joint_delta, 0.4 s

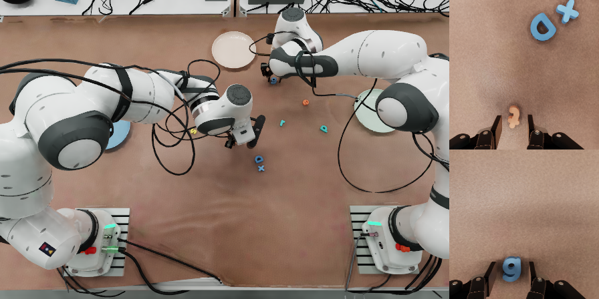R joints 25 50 6 -83 -7 132 40, 618 -162 15, -1 0 -100, -11 -99 0, 45. L joints -34 34 -22 -113 22 143 41, 337 21 27, -1 0 -100, -93 38 1, 35. Camera -36 52 1027, 32 1 -95, -1 -100 -1

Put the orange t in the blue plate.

R500504500502500505501499 L491514510505512512483501
